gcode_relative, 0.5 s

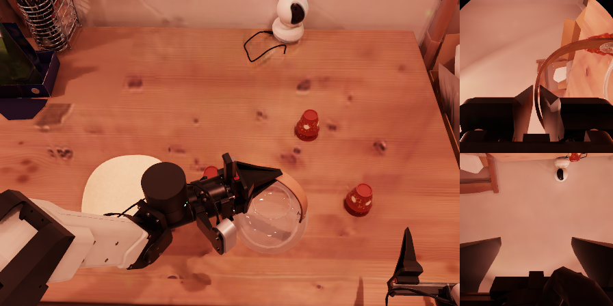R 246 -307 186, 100 0 -3, 1 100 5, 88. L 361 -74 178, 36 -93 -1, 0 1 -100, 7. Camera -12 -10 769, 58 1 -82, 0 -100 -1

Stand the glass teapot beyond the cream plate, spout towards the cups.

T2 G91 G1 X14.7 Y18.3 Z51.4 A0.4 B0.3 C7.9 S0.0
